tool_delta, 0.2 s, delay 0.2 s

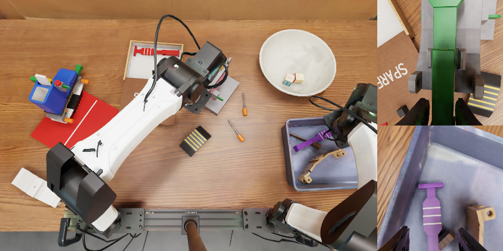R 469 702 209, 43 88 18, 34 3 -94, 42. L 11 623 282, 5 95 32, 82 15 -56, 20. Camera 816, 1 95 30, 100 -1 0

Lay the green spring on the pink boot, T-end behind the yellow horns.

R500500500500500500501 L498500502500499500480
